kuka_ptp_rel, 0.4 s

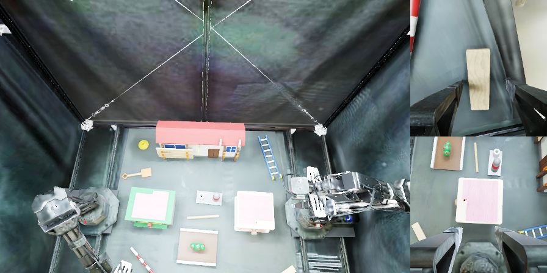R joints -1 -50 20 1 92 0, -5 -301 342, 0 46 -89, 100 1 1, 37. L joints -58 7 34 0 46 -43, -271 304 17, -2 -1 -100, -96 28 1, 55. Camera -216 4 1238, 43 -1 -90, 2 -100 2

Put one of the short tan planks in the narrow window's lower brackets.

R: GRIP(37.8)
L: PTP_REL {A1 -0.19, A2 0.29, A3 0.04, A4 0.13, A5 -0.18, A6 0.05}
L: GRIP(43.0)
